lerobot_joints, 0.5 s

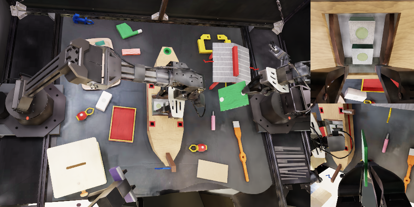R joints -1 -47 46 -2 59 92, 4 -230 224, 5 53 -85, -1 -85 -53, 5. L joints 0 37 -22 1 94 1, 5 32 73, 1 33 -95, -100 3 0, 41. Camera -255 197 861, 31 -18 -93, -4 -98 18
{"right_j1.pos": -1.1, "right_j2.pos": -46.7, "right_j3.pos": 45.6, "right_j4.pos": -2.5, "right_j5.pos": 58.6, "right_j6.pos": 92.2, "right_grip.pos": 9, "left_j1.pos": -0.2, "left_j2.pos": 37.3, "left_j3.pos": -21.5, "left_j4.pos": 0.8, "left_j5.pos": 93.8, "left_j6.pos": 1.1, "left_grip.pos": 78}

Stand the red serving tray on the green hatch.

{"right_j1.pos": -1.1, "right_j2.pos": -46.7, "right_j3.pos": 45.6, "right_j4.pos": -2.5, "right_j5.pos": 58.6, "right_j6.pos": 92.2, "right_grip.pos": 0, "left_j1.pos": -0.2, "left_j2.pos": 16.9, "left_j3.pos": 5.3, "left_j4.pos": 1.1, "left_j5.pos": 75.9, "left_j6.pos": 4.1, "left_grip.pos": 57}
